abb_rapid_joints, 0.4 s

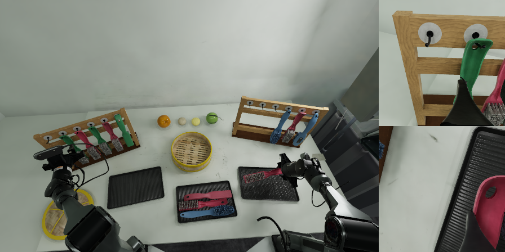R joints -13 79 -41 4 34 65, 283 -354 101, 38 -4 -92, -91 -17 -37, 27. L joints 51 88 -56 71 -30 -62, 367 577 259, 89 36 -28, 37 -93 0, 39. Camera -71 74 926, 62 -2 -79, -6 -100 -2
T_ROB_R: MoveAbsJ [-12.8,78.5,-40.7,4.0,34.3,64.7], vmax, fine, tool0;
T_ROB_R: g_MoveTo 27.4;
T_ROB_L: MoveAbsJ [51.1,87.7,-55.6,71.3,-29.9,-61.8], vmax, fine, tool0;
T_ROB_L: g_MoveTo 38.6;

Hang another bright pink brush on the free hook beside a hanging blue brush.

T_ROB_R: MoveAbsJ [-12.3,70.2,-36.1,11.6,21.7,46.2], vmax, fine, tool0;
T_ROB_R: g_MoveTo 11.6;
T_ROB_L: MoveAbsJ [51.7,85.7,-53.3,71.8,-29.6,-61.7], vmax, fine, tool0;
